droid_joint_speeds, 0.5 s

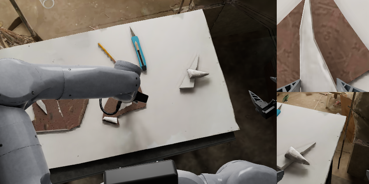R joints 5 50 -32 -120 50 7 34, 246 -405 220, 75 30 -59, 37 -93 1, 78. L joints 2 -76 38 -98 -152 23 49, 304 4 54, 1 0 -100, -46 -89 -1, 33. Camera 95 -1 1118, 21 -3 -98, -16 -99 0

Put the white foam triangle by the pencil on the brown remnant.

[0.00, 0.00, 0.00, 0.00, 0.00, 0.00, 0.00, 0.00, 0.05, -0.02, 0.01, 0.05, 0.01, -0.02, 0.00, 0.71]
